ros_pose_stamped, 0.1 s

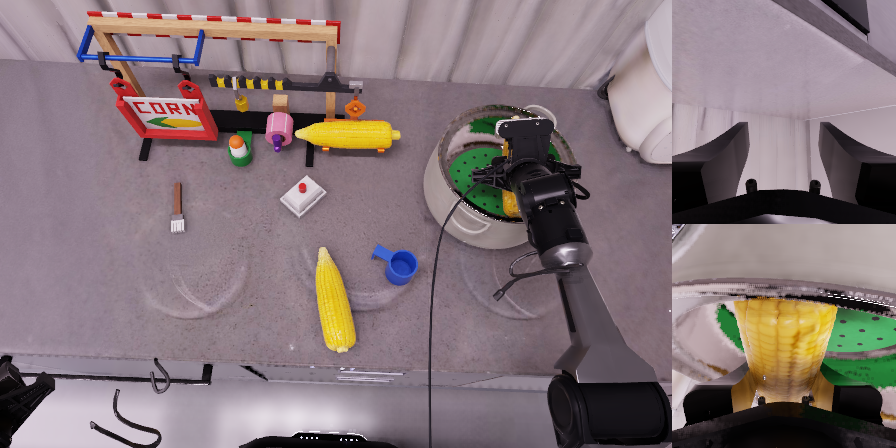R 553 -325 120, 67 -23 -71, 6 97 -25, 46. L 159 437 171, 62 53 -58, -64 77 1, 52. Camera 139 0 772, 40 -1 -91, 3 -100 2
right_pose: {position: {x: 0.5535, y: -0.3254, z: 0.1204}, orientation: {x: -0.016, y: 0.924, z: -0.129, w: 0.359}}
right_gripper: {position: 0.0455}
left_pose: {position: {x: 0.1589, y: 0.4367, z: 0.1713}, orientation: {x: -0.300, y: 0.836, z: 0.161, w: 0.431}}
left_gripper: {position: 0.0520}

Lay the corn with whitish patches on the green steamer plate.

right_pose: {position: {x: 0.5545, y: -0.3263, z: 0.1112}, orientation: {x: -0.019, y: 0.931, z: -0.129, w: 0.341}}
right_gripper: {position: 0.0004}
left_pose: {position: {x: 0.1590, y: 0.4367, z: 0.1711}, orientation: {x: -0.300, y: 0.836, z: 0.160, w: 0.431}}
left_gripper: {position: 0.0522}
